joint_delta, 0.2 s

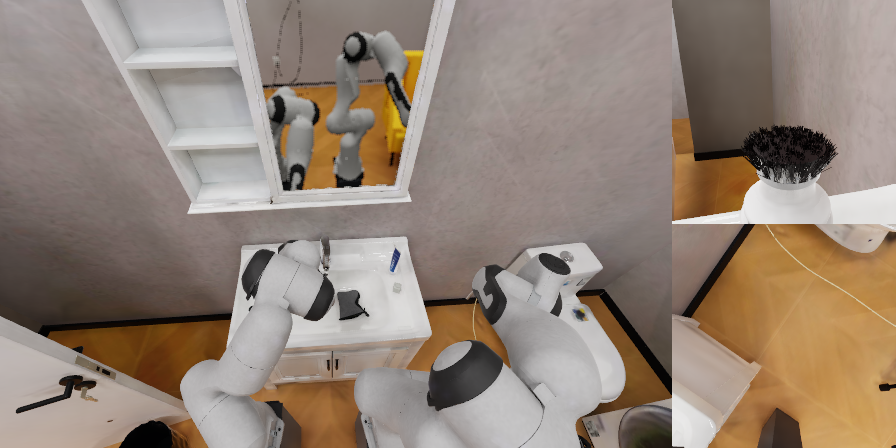R joints -10 -24 -50 -147 -23 129 58, 214 -579 262, 0 0 -100, -82 -57 0, 78. L joints -48 43 33 -126 64 125 -109, 497 252 54, 19 92 -34, 98 -21 -3, 64. Camera -122 -40 1116, 65 -4 -76, -7 -100 0

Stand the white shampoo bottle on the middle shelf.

R500500500500500500500499 L505507503503509508494500
